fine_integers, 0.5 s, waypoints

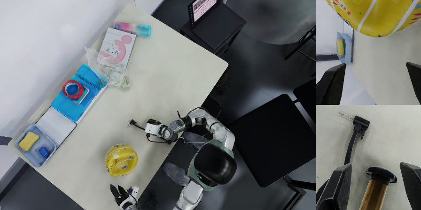R 344 -16 73, 77 6 -64, 30 -91 27, 49. L 289 339 110, 89 -20 -41, -43 -9 -90, 61. Camera 194 104 1284, 14 -20 -97, -82 -58 0
34390,-1553,7314,26749,6035,12731,4868,28942,33936,11036,-15385,16066,-12053,6106

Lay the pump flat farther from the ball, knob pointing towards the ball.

29921,-3476,6072,27961,5565,8949,4773,28949,33939,11030,-15381,16054,-12036,6068
